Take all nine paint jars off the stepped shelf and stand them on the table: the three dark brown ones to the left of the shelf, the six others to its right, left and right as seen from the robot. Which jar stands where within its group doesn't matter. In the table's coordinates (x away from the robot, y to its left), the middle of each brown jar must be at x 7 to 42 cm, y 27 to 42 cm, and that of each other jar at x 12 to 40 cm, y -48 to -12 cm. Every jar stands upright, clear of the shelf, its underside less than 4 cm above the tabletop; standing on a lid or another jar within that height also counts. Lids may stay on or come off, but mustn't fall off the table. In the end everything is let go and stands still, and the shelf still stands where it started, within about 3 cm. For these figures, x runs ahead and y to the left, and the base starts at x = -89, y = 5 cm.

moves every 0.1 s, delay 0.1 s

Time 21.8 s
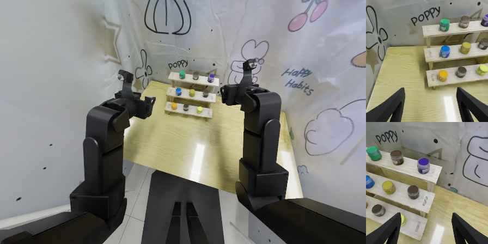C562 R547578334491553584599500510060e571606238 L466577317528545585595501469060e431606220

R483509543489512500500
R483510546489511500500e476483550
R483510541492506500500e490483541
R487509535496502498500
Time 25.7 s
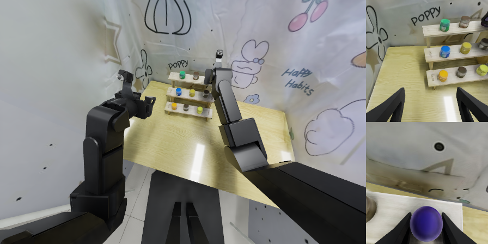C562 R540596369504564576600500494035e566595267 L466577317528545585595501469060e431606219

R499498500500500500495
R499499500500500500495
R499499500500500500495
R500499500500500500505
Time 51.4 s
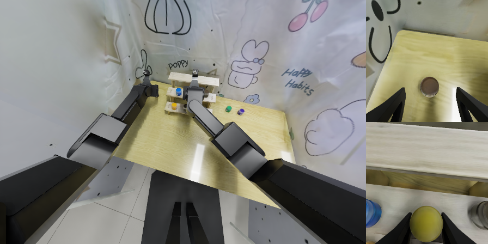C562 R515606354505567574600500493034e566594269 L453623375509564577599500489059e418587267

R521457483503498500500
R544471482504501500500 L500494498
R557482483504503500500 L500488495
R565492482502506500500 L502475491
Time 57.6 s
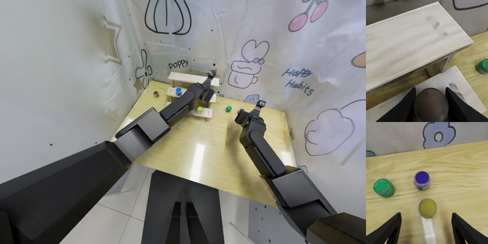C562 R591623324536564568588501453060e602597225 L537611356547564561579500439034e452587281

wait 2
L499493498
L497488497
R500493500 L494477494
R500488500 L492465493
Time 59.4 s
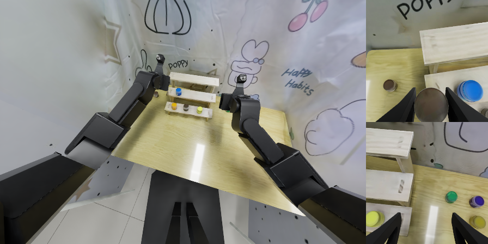C562 R550597334502564577600500498060e598593248 L473597362522563575596500472034e416586268

R439502518499485501500 L438541510499485500500
R437502519499485501500 L445553507498487500500
R434502519499488501500 L459564503497491500500
R437503518499492500500 L468567502497495500500
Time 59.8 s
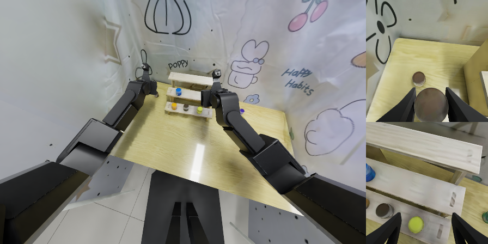C562 R526597340486564576598501518060e586594258 L455614367511561578599501486034e413588262

R439503517499496500500 L478559500497496500500
R443502517 L484550499497496500500e512509496
R454502514 L496536499498498499500
R463502511e464498511 L501528499499498498500
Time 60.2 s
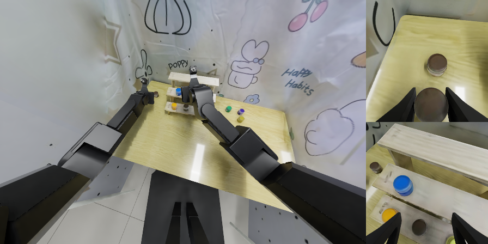C562 R505598346483564575598501522060e571594266 L449633367509563577599501488034e414589260

R475502509e475497508 L500519500
R479502508 L498516499
R488498507 L501509499
R493498504 L503504500
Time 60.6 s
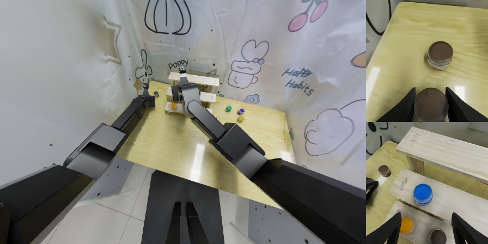C562 R498599348483565575598500522060e563594269 L448639367508564577599501488034e416591260

R497498503 L504501500
R496498502 L503501500
R497498503 L503500501
R497498503 L503500500
R497498502
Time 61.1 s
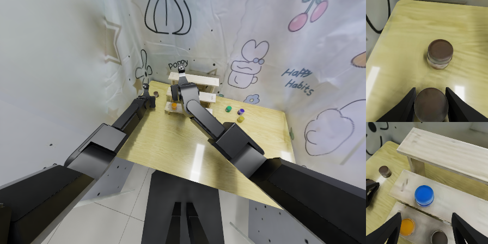C562 R498599348484565574598500521060e562594270 L449639367509564577599500489034e417591260

R497498501
R498499500
hold
hold
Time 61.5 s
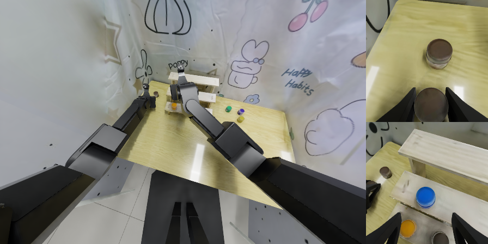C562 R497599348483565575598500521060e562594270 L449639367508563577599500489034e417591260

hold
R498507507 L501499500500500500527
R496515513 L500499500500500500527
R496525518 L500500500500500500518
R497529521
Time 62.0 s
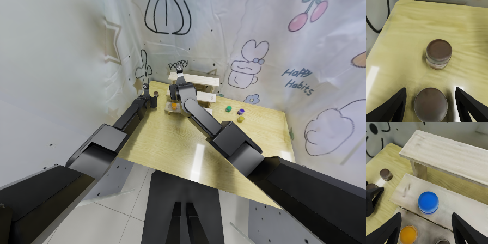C562 R494603352482563575597500523060e560593271 L449639367508563577599500489059e417591260

R501526520 L500499499
R503521516 L500498499
R503511509499501500495e502494507 L500490497
R503504504499501500495e504494507 L500483495
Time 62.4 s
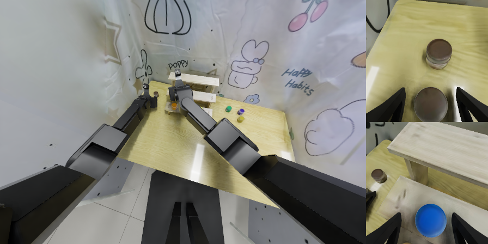C562 R493611358482565574598502522058e558592272 L449640366508565576599500489059e417591259

R503498502501500498490 L499473494
R506501501500501499490 L496470494
R506503500500500499490 L491471495
R506503501500500499490 L492476496
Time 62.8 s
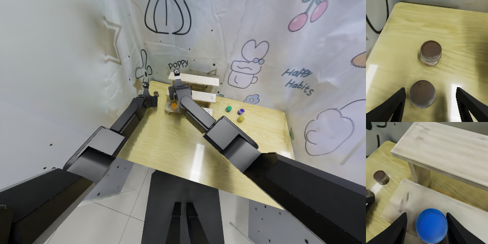C562 R492610359482564575597501522043e558591274 L450632363509565576599499489059e416592257

R506502500500501499490 L495484498
R502501499499500500490e505495505 L495486498
R500500499500500500490e505495506 L493488497
R501500500500499499495 L492486497
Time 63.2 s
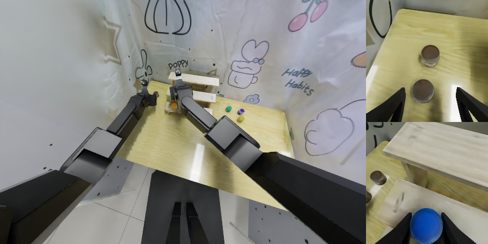C562 R494611359483564575598500522034e559590274 L451628362510564576599499489059e414592255

R499499500500500500495 L492486498
R500499500500500501495 L493487498
R500499500500500501505 L493487498
L493488498
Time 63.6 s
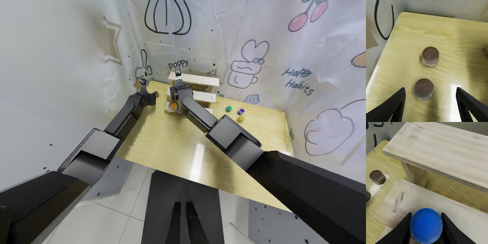C562 R494611359483564575598500522034e560590275 L450625361510564576599499489059e413591255

L493491499
Re503496504 L493494499
Re503496504 L493495499
L493495500
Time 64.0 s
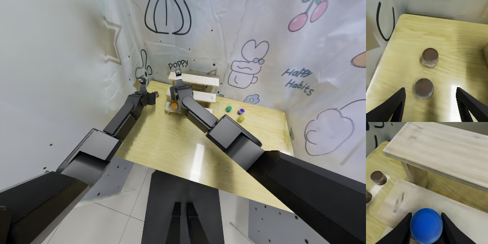C562 R494611359482564575597501523034e560590276 L450625361510564576599499489059e412591254

L493494500
L493495500
L494496500
L497498500
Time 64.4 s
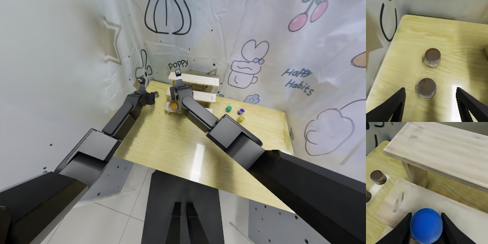C562 R494611359482564575597501523034e560589276 L449624361509564577599500489059e412591254

L499498500
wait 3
R500494498
R501488496
R507478493
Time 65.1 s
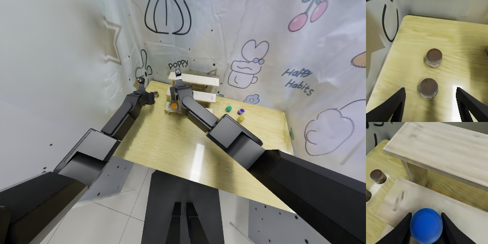C562 R494611358483565574598501522034e562589276 L448623361509563577599500489059e411591254

R512469491
R527467489503500501500
R539471486504500501500
R556480486504504501500
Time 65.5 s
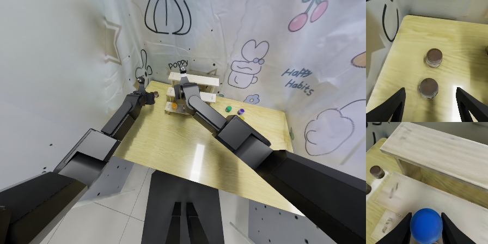C562 R504602353484565574597499522034e572589274 L448624361509564577599500489059e411591254

R563489483502507501500
R566492483501511502500
R566489485503514502500
R565491486503517501500
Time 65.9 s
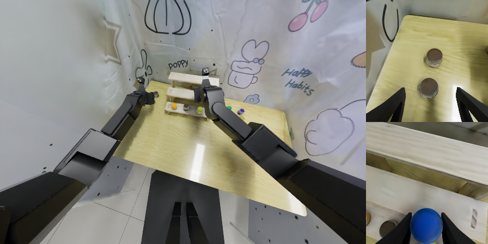C562 R531601346495565576600499508034e588590265 L448624361509564577599500489059e411591254

R564496485502518501500
R563505486502517501500e520508463
R564512485502517501500e517509460
R558528485501516501500
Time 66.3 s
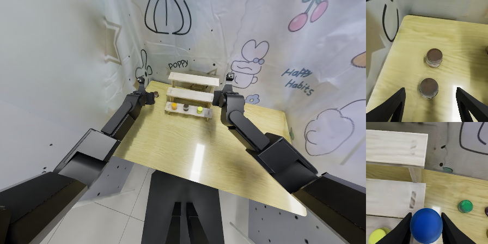C562 R555605340513565575599500484034e597592252 L448624361509564577599500489059e411591254

R553536488501514500500
R541550491499510500500
R533560492498507500500
R522554494497504499500
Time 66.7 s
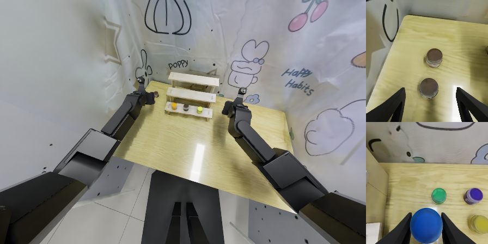C562 R571622336521563575596501472034e600595240 L448624361509564577599500489059e411591254

R514545496498503500500
R504532500
R503526498499503501500
R502519498
